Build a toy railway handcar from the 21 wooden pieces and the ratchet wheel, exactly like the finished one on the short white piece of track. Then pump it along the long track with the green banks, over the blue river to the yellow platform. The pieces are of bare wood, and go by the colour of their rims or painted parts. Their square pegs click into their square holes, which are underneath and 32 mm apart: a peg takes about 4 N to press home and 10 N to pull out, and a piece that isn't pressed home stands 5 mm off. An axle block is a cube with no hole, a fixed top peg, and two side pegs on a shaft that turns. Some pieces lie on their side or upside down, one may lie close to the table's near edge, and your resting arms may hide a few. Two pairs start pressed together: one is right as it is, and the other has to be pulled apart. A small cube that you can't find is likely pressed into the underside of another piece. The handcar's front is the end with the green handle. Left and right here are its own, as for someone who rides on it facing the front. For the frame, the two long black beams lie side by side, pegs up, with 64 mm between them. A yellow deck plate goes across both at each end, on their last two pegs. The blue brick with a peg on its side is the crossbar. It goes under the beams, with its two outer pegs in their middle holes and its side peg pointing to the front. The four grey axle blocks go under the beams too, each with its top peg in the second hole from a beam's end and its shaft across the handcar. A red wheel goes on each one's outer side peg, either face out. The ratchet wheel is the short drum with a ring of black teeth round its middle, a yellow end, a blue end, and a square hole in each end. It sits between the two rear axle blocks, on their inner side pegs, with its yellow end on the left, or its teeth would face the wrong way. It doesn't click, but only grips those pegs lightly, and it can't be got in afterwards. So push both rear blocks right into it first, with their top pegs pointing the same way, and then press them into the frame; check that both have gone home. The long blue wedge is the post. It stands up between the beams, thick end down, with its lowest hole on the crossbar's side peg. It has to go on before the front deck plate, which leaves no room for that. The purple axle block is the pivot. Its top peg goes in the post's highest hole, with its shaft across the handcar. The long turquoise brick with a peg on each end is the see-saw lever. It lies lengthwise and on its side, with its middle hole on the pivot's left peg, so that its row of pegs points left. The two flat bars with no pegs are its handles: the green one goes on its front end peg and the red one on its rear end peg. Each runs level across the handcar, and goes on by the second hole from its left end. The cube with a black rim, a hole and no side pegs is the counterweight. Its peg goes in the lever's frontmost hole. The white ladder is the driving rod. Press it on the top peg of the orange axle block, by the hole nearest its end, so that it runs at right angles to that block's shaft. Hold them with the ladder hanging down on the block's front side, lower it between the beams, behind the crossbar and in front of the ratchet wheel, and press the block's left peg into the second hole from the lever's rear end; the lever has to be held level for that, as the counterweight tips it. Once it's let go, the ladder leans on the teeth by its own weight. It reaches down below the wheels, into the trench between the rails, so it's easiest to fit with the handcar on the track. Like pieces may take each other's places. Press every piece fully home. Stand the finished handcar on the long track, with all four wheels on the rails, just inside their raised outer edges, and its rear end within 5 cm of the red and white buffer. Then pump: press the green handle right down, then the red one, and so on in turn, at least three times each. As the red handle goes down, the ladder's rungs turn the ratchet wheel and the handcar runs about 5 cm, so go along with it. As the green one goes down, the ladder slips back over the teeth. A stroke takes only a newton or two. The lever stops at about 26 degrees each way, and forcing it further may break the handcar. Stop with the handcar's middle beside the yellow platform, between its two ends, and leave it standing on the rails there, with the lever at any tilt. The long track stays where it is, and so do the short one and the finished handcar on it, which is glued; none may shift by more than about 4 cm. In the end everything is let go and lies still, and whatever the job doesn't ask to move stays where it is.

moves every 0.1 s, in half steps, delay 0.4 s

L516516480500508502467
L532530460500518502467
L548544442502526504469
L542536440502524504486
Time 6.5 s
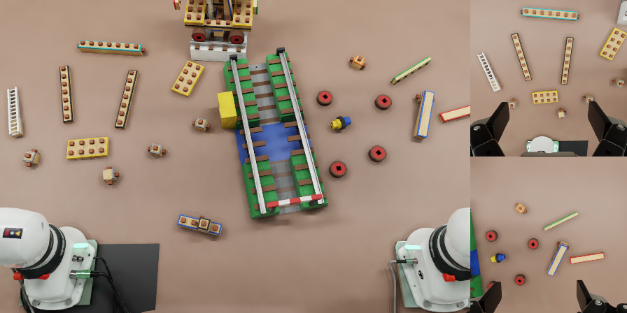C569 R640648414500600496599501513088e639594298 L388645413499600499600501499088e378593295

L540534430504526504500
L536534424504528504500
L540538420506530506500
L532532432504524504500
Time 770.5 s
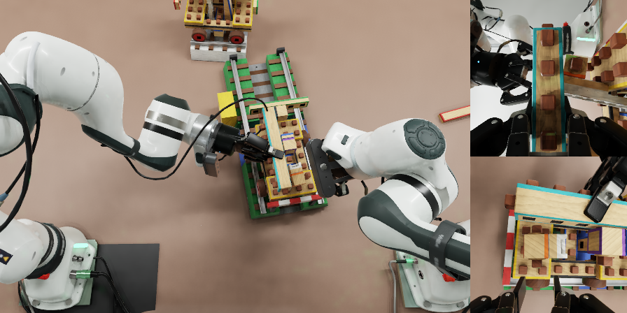C569 R553711322473595515476478595037e649602238 L532706330594500466501600500032e407610319

R494492502
R492494502
R494494502
R496498502
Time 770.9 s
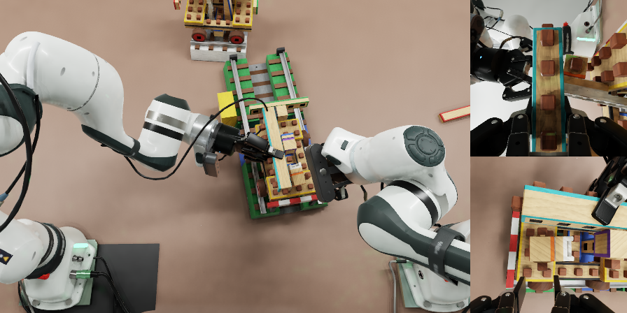C569 R552712320473595516476477595037e650602237 L532706330594500466501600500032e407610319

hold
hold
hold
hold
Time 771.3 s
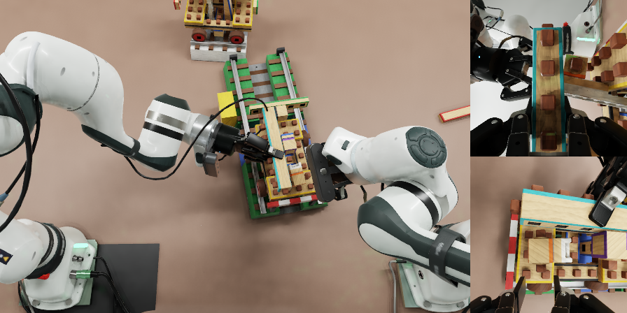C569 R552711320471594517478476595037e650603236 L532706330594500466501600500032e407610319

hold
hold
R498504502
R496510502
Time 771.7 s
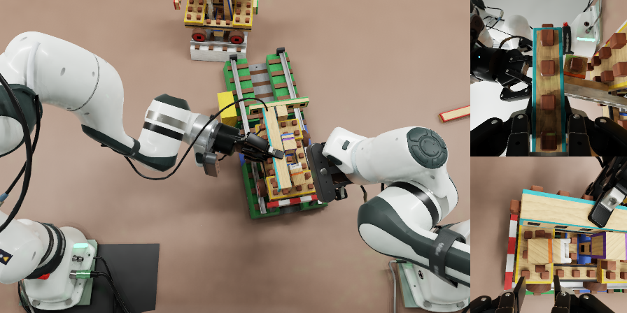C569 R552711320471594517477476594037e650603236 L532707330594500466501600501032e407610319

R492518504
R490524504
R490524502
R488528502
R484532502
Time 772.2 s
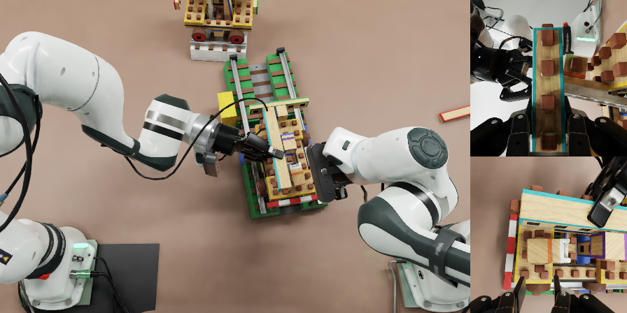C569 R551711321471594518477475594037e650603236 L532707330594500466501600501032e407610319

R484532502
R482532502494498500500
R482532502494498500500e456476540
R484530500494498500500e458478536
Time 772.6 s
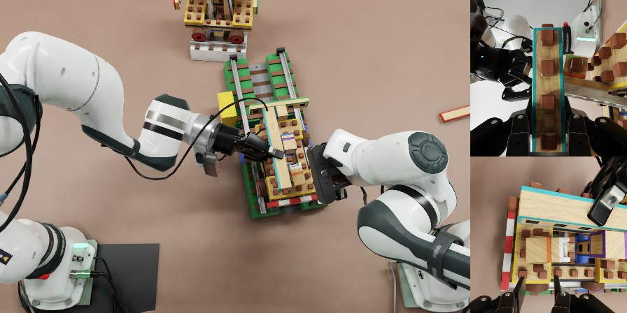C569 R552712321470593520477473594037e650603236 L532706330594500466501600500032e407610319

R486528500494500498500
R486522502494500498500
R486518500494500498500
R484516500494500498500
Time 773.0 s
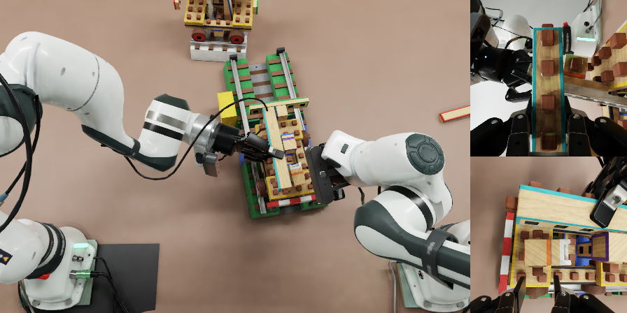C569 R551715321469593520477473593037e648601238 L532706330594500466501600500032e407610319

R484516500492500500500
R484516500492500500500
R484516498492500500500
R486512498492500498500
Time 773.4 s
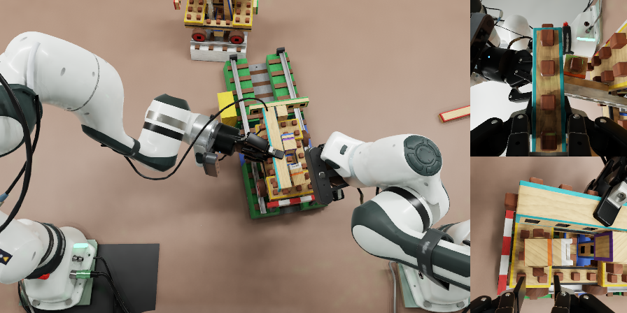C569 R551716322470593520477472593037e646601238 L532706330594500466501600500032e407610319

R490510496494498498500
R494506498
hold
hold
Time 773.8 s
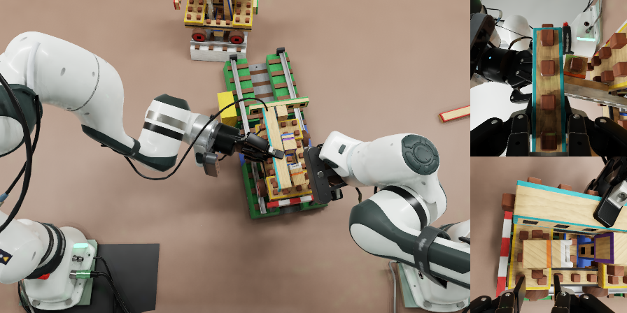C569 R550717322470593519477473594037e645600240 L532706330594500466501600500032e407610319

R504496500
R506496500
R506496500
R506496500
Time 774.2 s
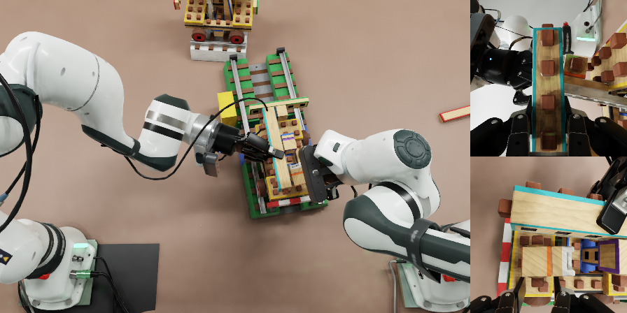C569 R548718321470594516476476594037e642598243 L532706330594500466501600500032e407610319

R506496500
R506496500
R506496500
R506496500502500500463
R506496500502500500463
R506496500502500500465
R506496498502500500482
R506498498502502500487
R506500496500502500487
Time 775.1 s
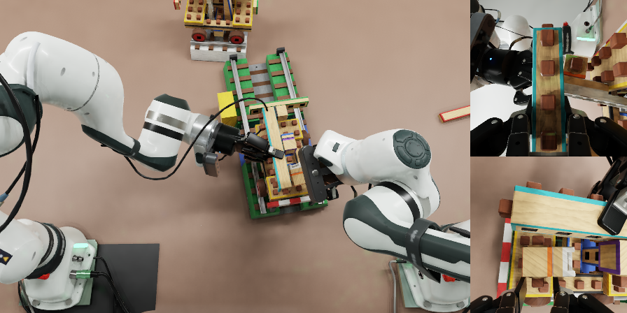C569 R548718322470594516476476594026e642598243 L532706330594500466501600500032e407610319

R504500498500502500487
hold
hold
hold
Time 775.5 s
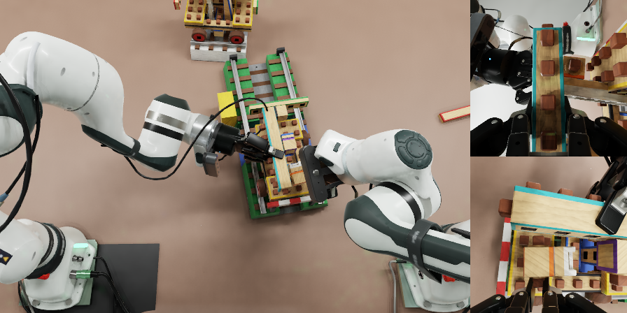C569 R549718322470594517476475594013e643598243 L532706330594500466501600500032e407610319

hold
hold
hold
hold
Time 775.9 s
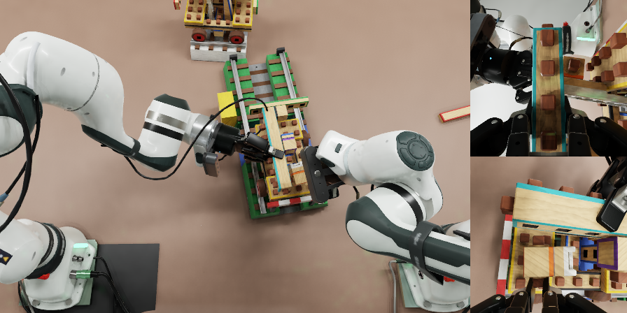C569 R549718322470594517476475594013e643599242 L532706330594500466501600500032e407610319

hold
hold
hold
hold
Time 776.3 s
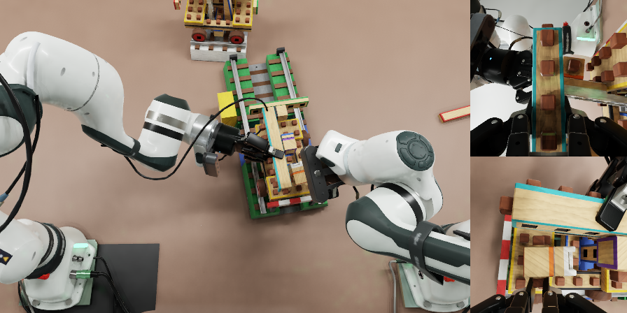C569 R549718322470594517477475594013e643599242 L532706330594500466501600500032e407610319

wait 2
R500498498
R502496500496502500490
R502492502492502498490
R500486504490504498490
R498484508486504496490
R498482512482506494490
R498484518480506494490
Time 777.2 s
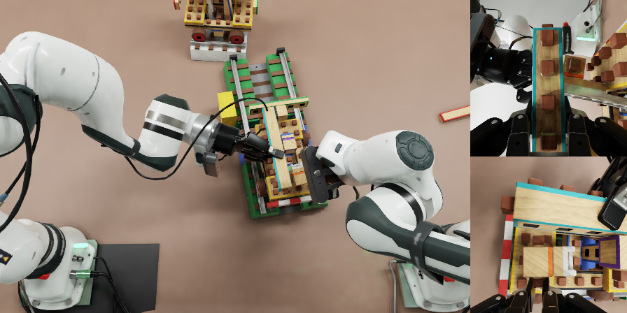C569 R550718321470594516477476594013e643599242 L532706330594500466501600500032e407610319

R496486522478508494490
R496490526478508494490
R494496524478508494490
R490502522480506494490
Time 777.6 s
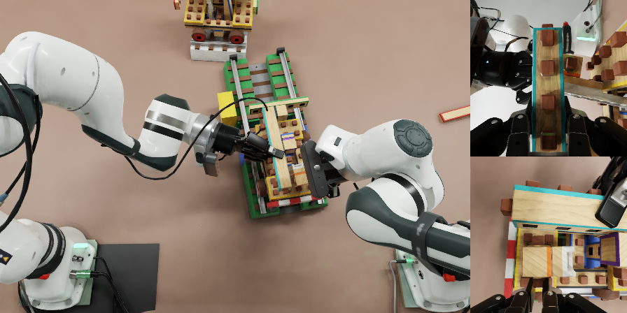C569 R550717321472596510479484596013e643598243 L532706330594500466501600500032e407610319

R490508520482504494490
R490512520486502496490e460484542
R492512518490502498490e466486536
R492512518494502498490
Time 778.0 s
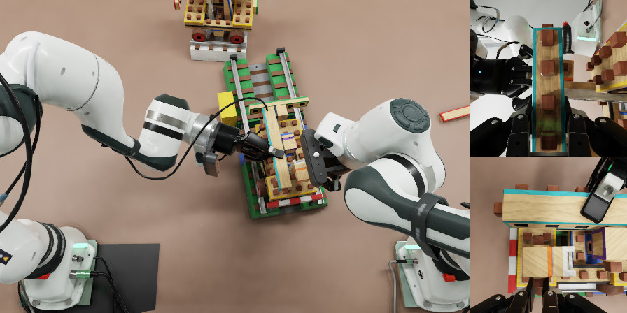C569 R551714322475597502482494598013e641598244 L532706330594500466501600500032e407610319

R494514516
R494514514
R494514512
R494512510
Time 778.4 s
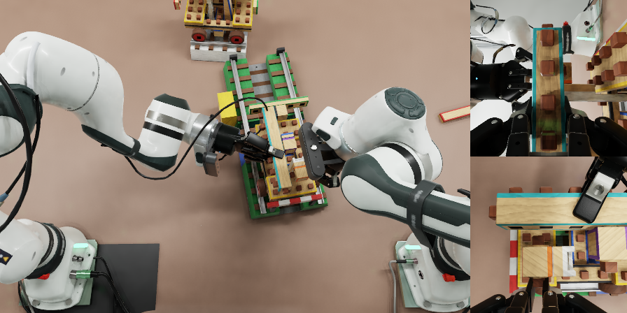C569 R550713322476597497483498599013e639597246 L532706330594500466501600500032e407610319

R494508506
R496502504
R496498502
R496496500
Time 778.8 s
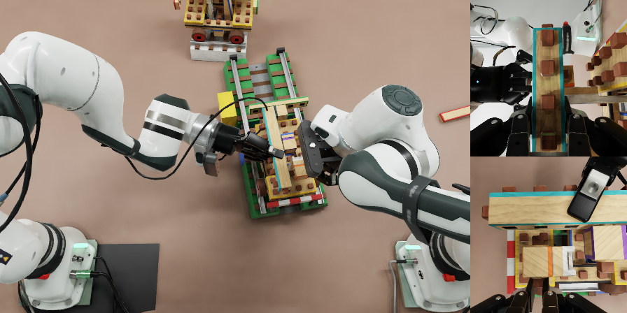C569 R550714324477597496485500599013e637596247 L532706330594500466501600500032e407610319

R498494500
R500496500
R500496498
R502496498
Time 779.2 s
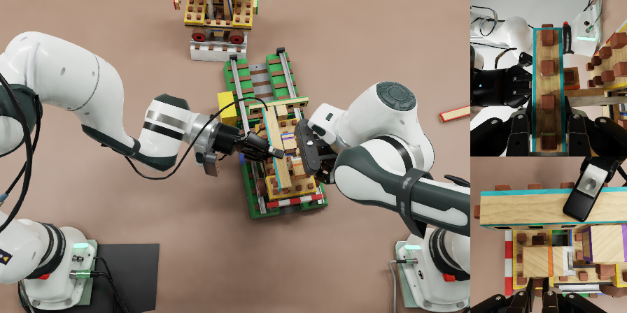C569 R550716324477597494484502599013e635596250 L532706330594500466501600500032e407610319

R502496496
R502496496
R502498496
R502494496
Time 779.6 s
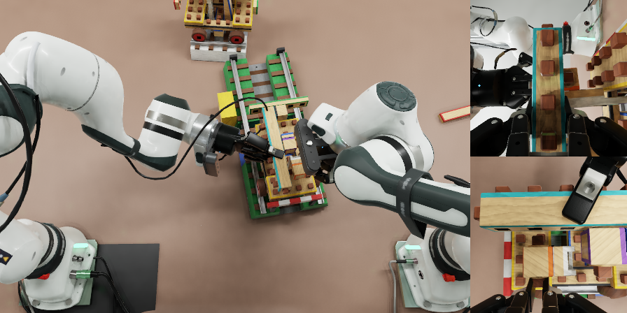C569 R549716325477597495484501599013e635596250 L532706330594500466501600500032e407610319

R504492498
R504486498
R504482500
R504476500
R506474498502502502490
R506472496
R506472494
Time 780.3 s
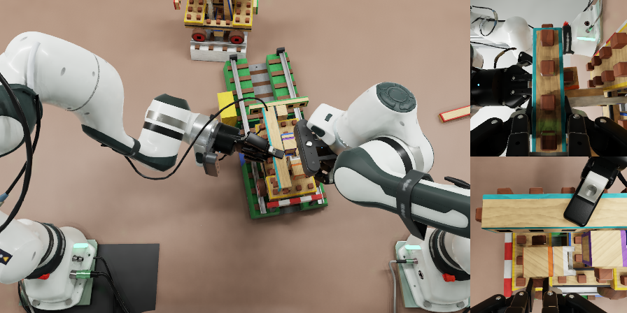C569 R549715324477597496483500599013e636596250 L532706330594500466501600500032e407610319

R508474494
R508476494
R506478494
R506480494
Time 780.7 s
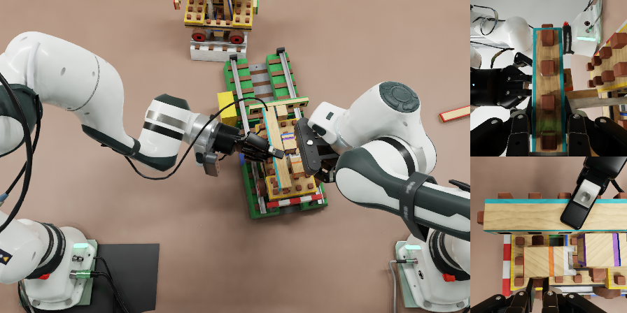C569 R548713325476597498483498599013e637596248 L532706330594499466501600500032e407610319

R506484494
R506486494
R506488494
R508490494
